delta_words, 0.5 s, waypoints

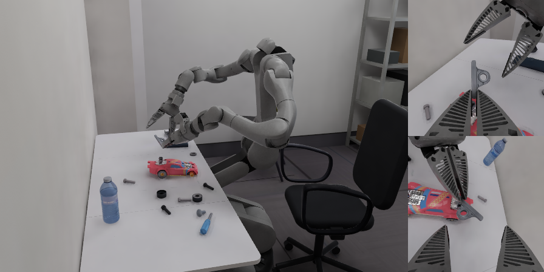R -232 645 1817, -41 75 -52, -84 -53 -9, 119. L -193 681 1729, -63 57 52, 70 13 70, 9. Camera 829, 0 34 94, 100 0 0

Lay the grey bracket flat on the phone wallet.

R right 0 tipaway 0 L left 24 up 13 away 26 tipnear 19 cw 19 tipleft 8 close 9
